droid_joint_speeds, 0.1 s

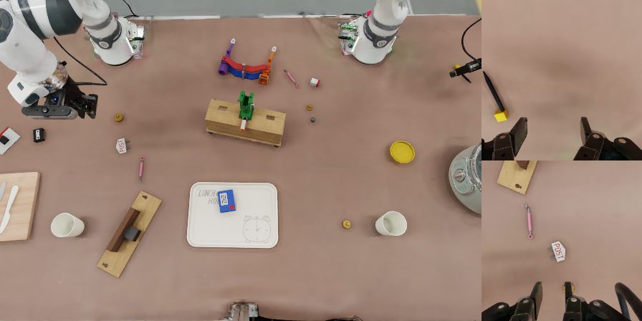R joints 35 -22 -24 -141 -10 122 18, 429 -456 263, 0 0 -100, 1 -100 0, 26. L joints 1 -6 56 -152 11 129 24, 161 806 87, -25 -23 -94, 43 -90 10, 60. Camera 852 20 1050, -33 -2 -94, -1 100 -2

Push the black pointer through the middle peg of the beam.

[0.00, 0.00, 0.00, 0.00, 0.00, 0.00, 0.00, 0.69, 0.11, 0.10, 0.10, 0.04, 0.00, 0.14, 0.05, 0.28]
